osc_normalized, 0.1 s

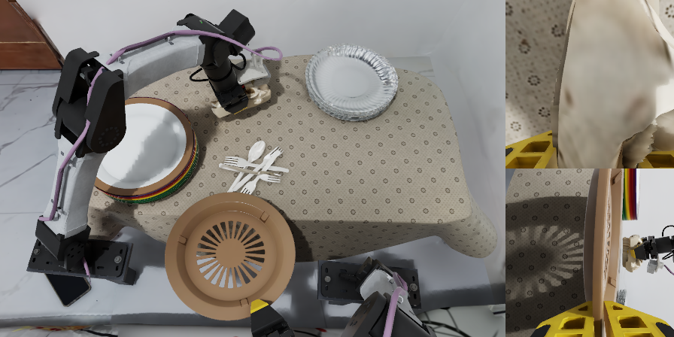R -71 -81 72, 81 48 -33, 30 13 94, 6. L 399 14 60, 13 -21 -97, -87 -49 -1, 32. Camera -113 -76 784, 42 4 -91, 9 -100 0

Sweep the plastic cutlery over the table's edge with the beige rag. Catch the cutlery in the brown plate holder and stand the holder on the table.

[-0.070, -0.025, -0.017, 0.000, 0.006, 0.060, 1.00, -0.009, -0.023, -0.010, -0.002, -0.006, -0.059, 1.00]
